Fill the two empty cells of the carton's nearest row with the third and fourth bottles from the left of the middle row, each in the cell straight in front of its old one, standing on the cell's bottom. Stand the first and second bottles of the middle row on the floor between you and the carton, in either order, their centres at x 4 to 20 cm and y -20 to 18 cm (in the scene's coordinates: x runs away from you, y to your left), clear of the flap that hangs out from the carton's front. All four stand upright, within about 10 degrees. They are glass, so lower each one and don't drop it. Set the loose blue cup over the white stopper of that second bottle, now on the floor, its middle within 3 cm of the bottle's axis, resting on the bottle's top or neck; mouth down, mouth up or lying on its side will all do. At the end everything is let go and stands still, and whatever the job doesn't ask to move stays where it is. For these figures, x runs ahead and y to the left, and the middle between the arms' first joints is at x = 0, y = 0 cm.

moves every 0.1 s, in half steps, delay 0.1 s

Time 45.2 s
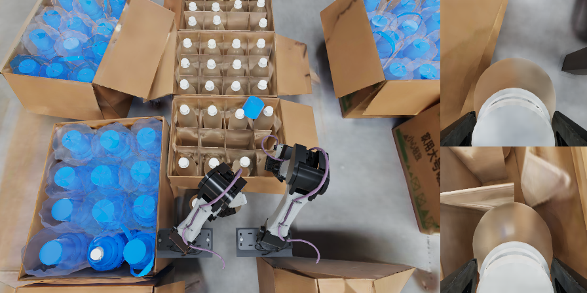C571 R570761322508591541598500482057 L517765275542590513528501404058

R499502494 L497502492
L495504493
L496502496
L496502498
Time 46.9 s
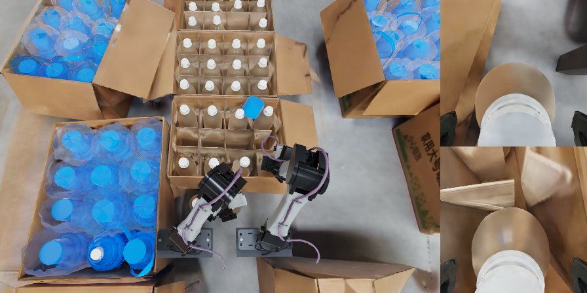C571 R569761321508591541598500482089 L517764273544589510527498404089

R500464500 L496446502
R500458502 L492434497
R498456498 L485428490495498508500
R499468494 L483448486493498509500
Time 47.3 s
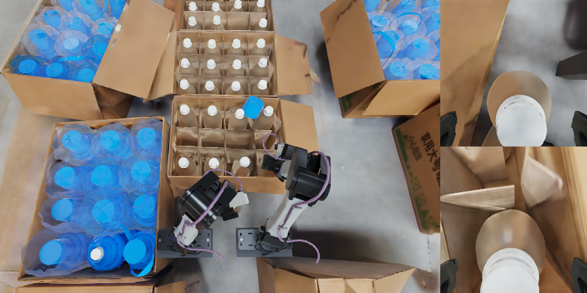C571 R570755322508591542598500482089 L519753275546588514527501404089

R497462494 L477444506489494509460
R496454496 L475438525485490506460
R493446507498502502500 L484444557488486501460
R491446523 L497460568491488493460
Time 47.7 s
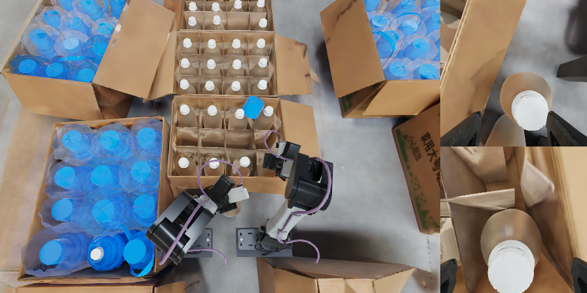C571 R570749322508591541598500482089 L518742280545588517532501405045

R488450533500502504500 L495490562487490493460
R489466527497502506500 L496504534487496495479
R487470529497504506500 L505500545491496491500
R484472535499506508500 L511496562493494487500
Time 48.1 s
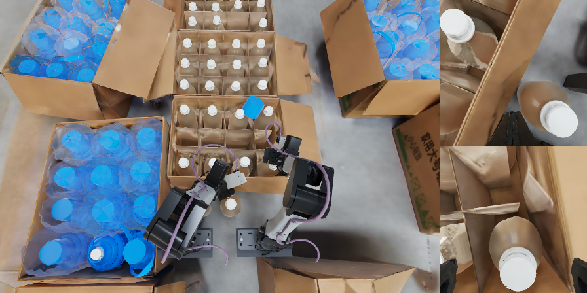C571 R568743326506591541599501483089 L516739291546587517540497408000

R481468546501506508500 L513496584496490485500
R486472541501506506500 L511494566497492488500
R485482545501506508500 L513494562498492486500
R481492546499506510500 L515496566498490484500
